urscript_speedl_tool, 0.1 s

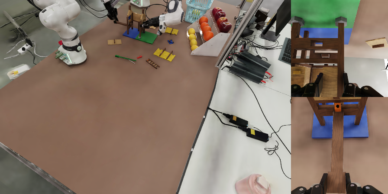R -220 790 1399, 38 92 -12, -36 3 -93, 32. L 18 730 1261, -84 42 34, -38 0 -93, 37. Camera 862, 5 82 58, 100 -6 0

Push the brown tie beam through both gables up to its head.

speedl(in_tool([0.000, 0.000, 0.000, 0.01, -0.03, 0.03]), a=5) # right
rq_move(198) # right
speedl(in_tool([0.000, 0.000, 0.000, 0.00, 0.00, 0.00]), a=5) # left
rq_move(183) # left
